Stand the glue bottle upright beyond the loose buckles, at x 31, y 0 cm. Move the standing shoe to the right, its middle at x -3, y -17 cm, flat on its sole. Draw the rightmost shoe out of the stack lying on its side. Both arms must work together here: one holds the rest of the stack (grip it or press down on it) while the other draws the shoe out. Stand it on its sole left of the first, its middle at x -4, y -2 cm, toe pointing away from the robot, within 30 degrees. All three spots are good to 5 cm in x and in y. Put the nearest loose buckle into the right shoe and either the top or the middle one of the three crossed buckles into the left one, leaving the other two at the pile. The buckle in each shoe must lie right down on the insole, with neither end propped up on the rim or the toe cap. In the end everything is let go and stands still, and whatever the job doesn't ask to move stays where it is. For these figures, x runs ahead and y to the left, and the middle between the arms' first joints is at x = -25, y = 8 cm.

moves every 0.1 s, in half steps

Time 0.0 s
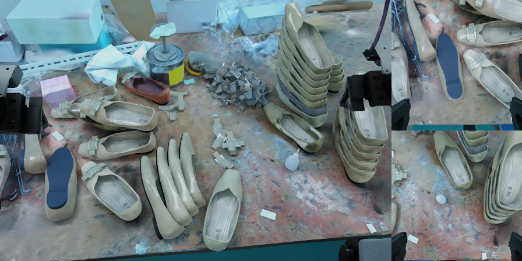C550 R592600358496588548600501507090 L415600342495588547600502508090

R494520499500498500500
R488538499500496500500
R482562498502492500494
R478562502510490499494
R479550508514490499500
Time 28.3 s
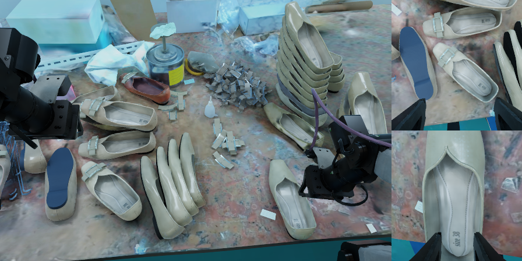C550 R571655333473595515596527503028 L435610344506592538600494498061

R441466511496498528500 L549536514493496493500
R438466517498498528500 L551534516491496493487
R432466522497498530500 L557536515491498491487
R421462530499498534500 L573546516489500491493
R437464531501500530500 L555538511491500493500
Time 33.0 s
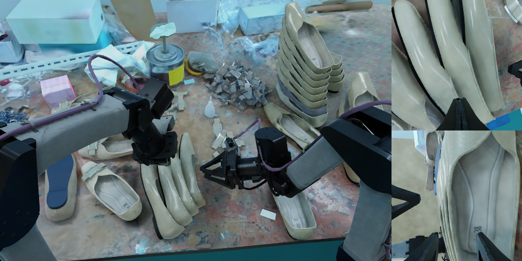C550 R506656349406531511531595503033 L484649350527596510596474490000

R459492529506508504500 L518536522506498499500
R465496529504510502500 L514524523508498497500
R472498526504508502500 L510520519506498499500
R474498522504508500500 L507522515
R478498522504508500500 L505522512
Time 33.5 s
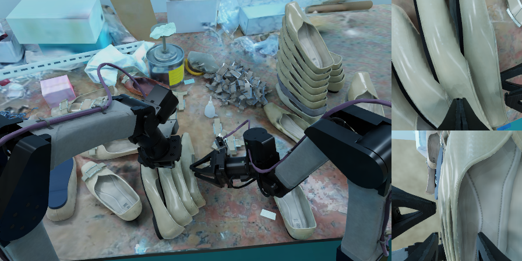C550 R500657351405530512531595503033 L487653352528595511596473490000

R478498522502508500500 L503522510
R480498520502506502500 L501520510
R488498519502506502500 L503520510
R493498517502506500500 L501522510
R495494516504506500500 L501524510
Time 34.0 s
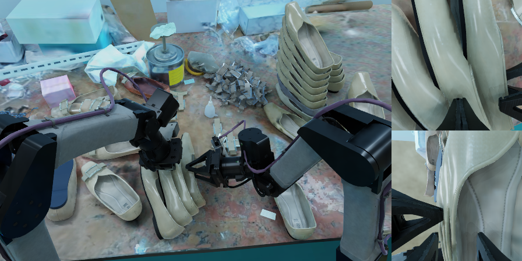C550 R498658352406530513531595503033 L487656352529595511596472490000

R495492516504506500500 L501520510
R497494514 L501514510
R497494514 L499514508
R497494512 L499514508
R497494508 L499514508
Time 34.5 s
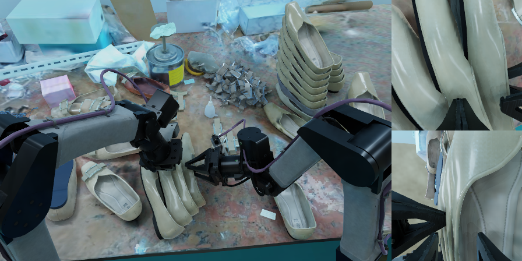C550 R497657353406530515531595504033 L487657352529595511596472490000

R500496504500502502467 L499514508
R500498502500500500467 L499514506
R500500500500500500487 L498514504
R500498498500498502494 L498514504
R500498498500498502494 L498514502
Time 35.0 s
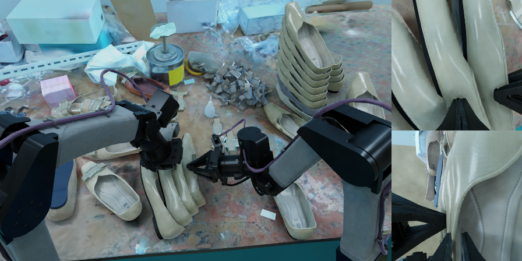C550 R497657354406530516531595503007 L487657353530595512595472490000

R500498498500498502494 L498514502
L498514504
L498514502
L498514502
L498514502
L498514502
L498514502
L498514504
L498514502
L498514502
L498514504
L498514504
R514494503 L498514504
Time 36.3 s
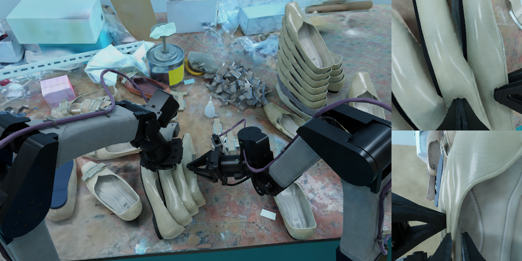C550 R497657354406530516531595503007 L487657353530595512595471490000

R530492506 L498514504
R544488508 L498514502
R553486509 L496516502
R542486508 L496514502
R536480503 L496514502
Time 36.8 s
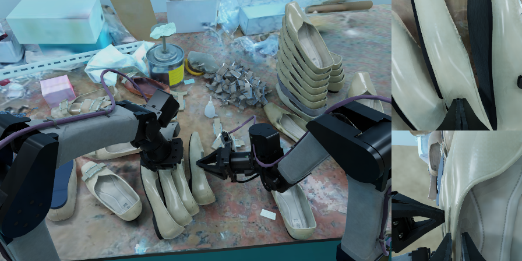C550 R504657356405529515529596501007 L488656353530595512595471490000

R530478499504498496494 L496514502
R532476499 L496516502
R528480500 L496514502
R530476499 L496514502
R531470491 L496514502
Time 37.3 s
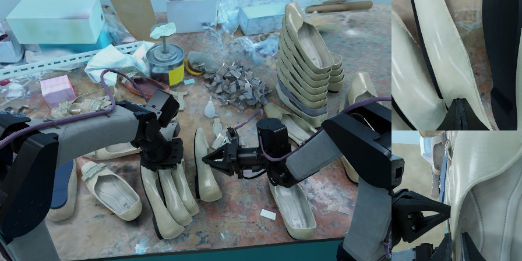C550 R508653356405529514529596502007 L488656353530595512595471490000

R525472492 L496516502
R517480493 L496514502
R510496495 L496514502
R508504495 L496514502
R508502497 L496514502
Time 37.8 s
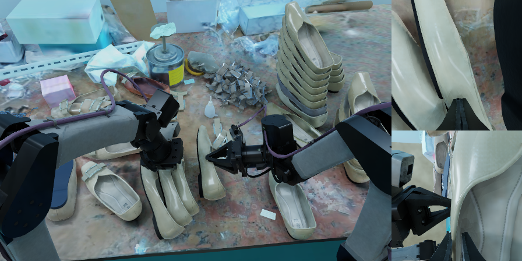C550 R510650356405529513529596502007 L488656353530595512595471490000

R508500499 L496514502
R508498499 L496514502
R506496501 L496516502
R504496502 L496514502
L496514502
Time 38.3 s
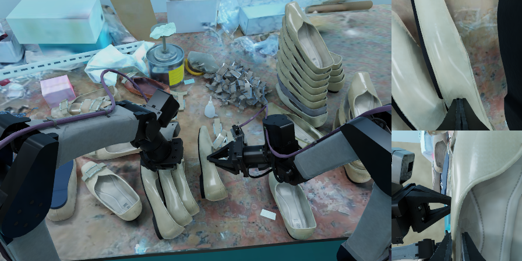C550 R511649355405529513530595503007 L488656353530595512595471490000

R502502504 L496514502
R502502504 L496516502
L494514501
L494514501
L496514502
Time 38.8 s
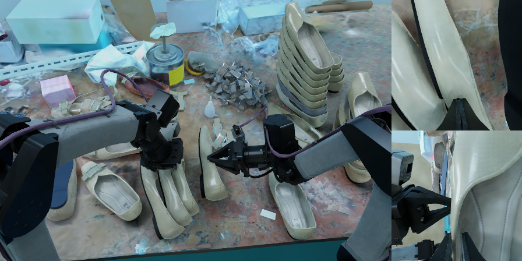C550 R511650355406530514531595503007 L488656353530595512595471490000

L496516502
L496516502
R500500496502500494494 L492494501
R503500492503498486494 L488472501
R505500486504496476494 L478444500500500504514
R505500484505496468494 L470418501502500502506
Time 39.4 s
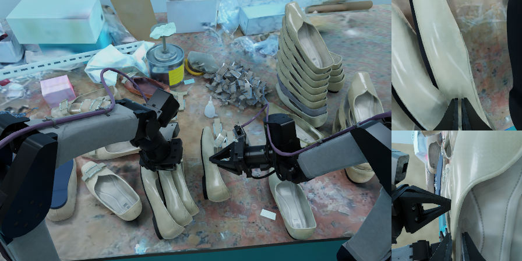C550 R513650355408536515537593504007 L487655352528595510596472491005

R503502486505494468494 L469402505
R502506482505494464494 L451394504506500499533
R506512480503494462494 L438398499506500499538
R508514479501494460494 L426404494504502500520
R505508484500494472494 L447428491
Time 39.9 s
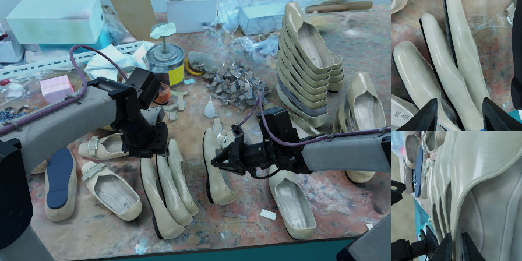C550 R514650352417553514555583509007 L477641353527595513596473493040

R505508484503494470494 L449428490502506498533
R508506481503494466494 L445426487500508498533
R506500480503494466494 L439422489502506496517
R506496480505494460494 L441420491504506496517
R510500477506494452494 L449426486504506496517
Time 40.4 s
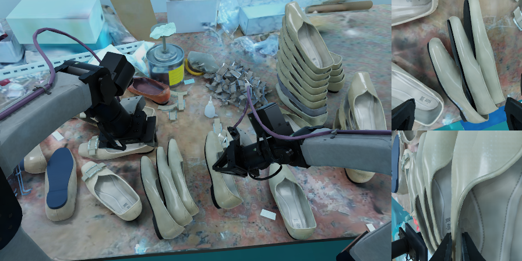C550 R515650348429569513570570513007 L467633353527596512596474493085

R512506471507492446494 L467442485504508496509
R517510467505492442494 L481456486504506496500
R523514466505494440494 L495464488504506496500
R525516464505496438494 L499466492504504494500
R524524456505496438494 L499466494506504495500
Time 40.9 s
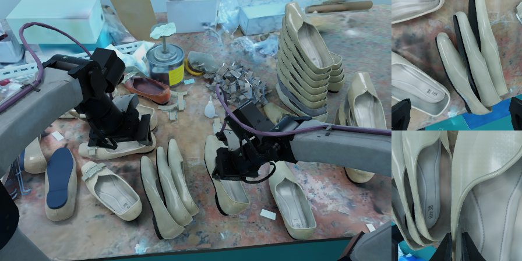C550 R515650342452587514587545523007 L464631352527596510596474492089

R524534450505498436494 L498464496506504495500
R525542446504500434494 L498468498506502495500
R525546446504502432494 L498478500504502496500
R524544450506504432494 L498494498
R524540450510504435494 L500502498
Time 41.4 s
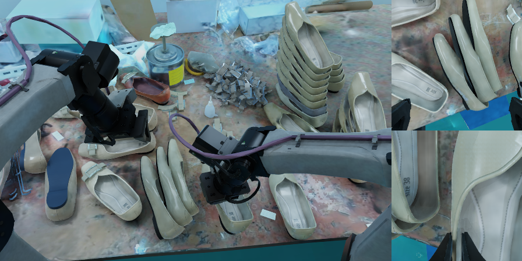C550 R513656330482597515594513532007 L463626351529595513595472490089

R530536458509506439494 L500504500
R533532467511506441494 L500504502
R536530481510508453494 L500504502
R535530487509508461494 L500504502
R535530491506508470494 L500504502
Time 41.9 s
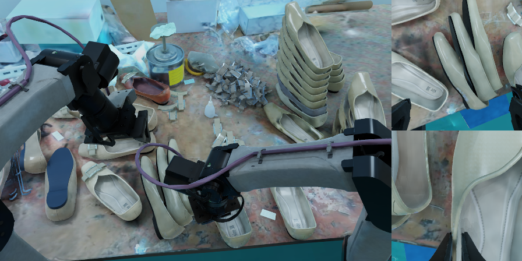C550 R513662324503598518594491533007 L463626351529595512595472490089

R530530497506506476494 L500504502
R526530498504506480494 L500504502
R526526498504504482494 L500504502
R528530496504504482494
R533532495504504480494
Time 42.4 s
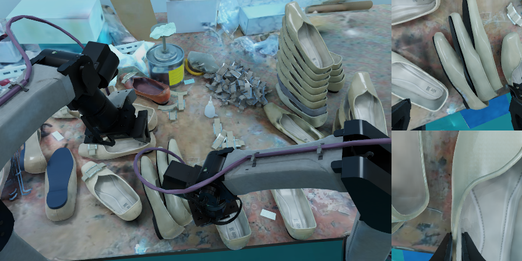C550 R513664324504598519594490531007 L463626351529595512595472490089

R533534495502502480494
R533536495502502480494
R530534497502502480494
R530528497502502480494
R530522497502502482494
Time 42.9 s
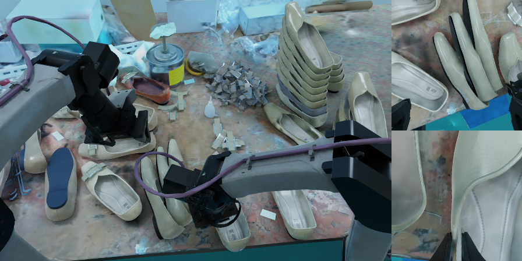C550 R513667324505598519594489531007 L463626351529595512595472490089

R532518497504502482494
R533518495502502480494
R535516495502502480494
R533514495502502480494
R528512496501502484494
